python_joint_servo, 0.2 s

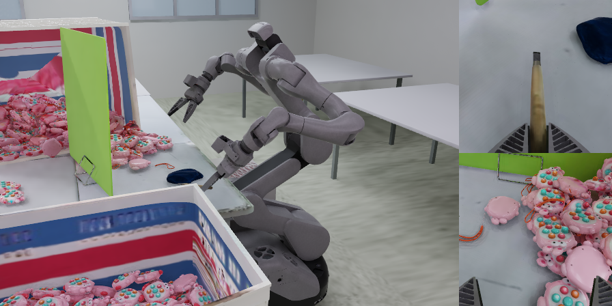R joints -105 -17 75 -164 33 -64 55, 293 -356 169, 69 24 -68, 39 -92 7, 110. L joints 100 43 -44 -146 -22 52 -54, 342 265 64, 46 -47 -75, -73 -68 -2, 16. Base. Camera 797 1737 760, -33 -88 -34, -94 35 0
right.servo_j([-1.832, -0.302, 1.314, -2.856, 0.570, -1.126, 0.956])
right.gripper.move(0.110)
left.servo_j([1.744, 0.742, -0.771, -2.546, -0.377, 0.907, -0.934])
left.gripper.move(0.016)
base.move(0.000, 0.000, 0.000)

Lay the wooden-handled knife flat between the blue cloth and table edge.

right.servo_j([-1.841, -0.269, 1.408, -2.850, 0.648, -1.243, 0.907])
right.gripper.move(0.118)
left.servo_j([1.765, 0.717, -0.726, -2.515, -0.351, 0.872, -0.905])
left.gripper.move(0.000)
